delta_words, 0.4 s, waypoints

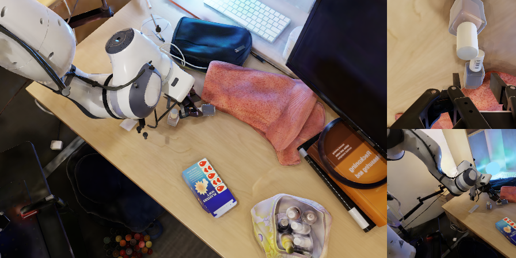R 10 870 480, 46 89 5, -10 -1 99, 44. Camera 923, 0 90 43, 100 0 0

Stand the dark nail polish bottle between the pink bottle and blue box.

R right 11 down 24 away 7 ccw 1 open 1
